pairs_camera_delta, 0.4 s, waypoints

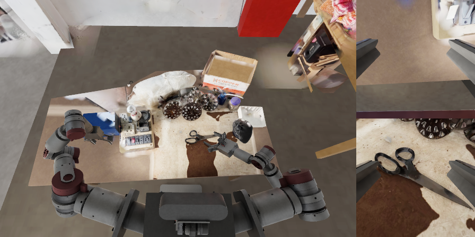R 194 121 1150, -54 -27 79, 73 -61 29, 82. L -435 143 1063, -1 45 89, 100 1 0, 82. Camera 1191, 1 -42 -91

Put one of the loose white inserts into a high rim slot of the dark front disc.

R: position x=-32 y=+4 z=-12 rotation rx=+4.3 ry=-3.3 rz=+2.3 | L: position x=+0 y=+0 z=+0 rotation rx=+0.1 ry=+0.0 rz=+0.0
